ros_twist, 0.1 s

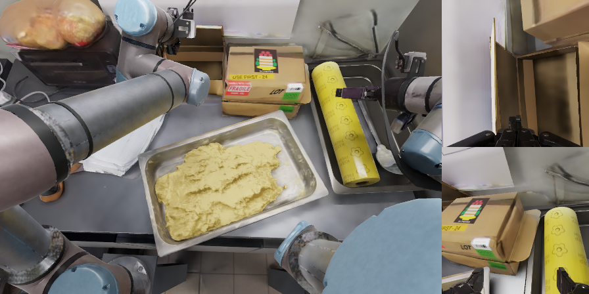R 521 -330 234, 60 37 -71, 23 -93 -29, 87. L 729 178 252, 70 -8 -71, -70 8 -71, 1. Camera 81 2 769, 43 4 -90, 4 -100 -3

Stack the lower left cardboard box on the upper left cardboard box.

right_twist: {linear: {x: 0.000, y: 0.000, z: 0.000}, angular: {x: 0.00, y: 0.00, z: 0.00}}
right_gripper: {position: 0.088}
left_twist: {linear: {x: -0.037, y: -0.001, z: -0.029}, angular: {x: 0.00, y: 0.00, z: 0.00}}
left_gripper: {position: 0.000}
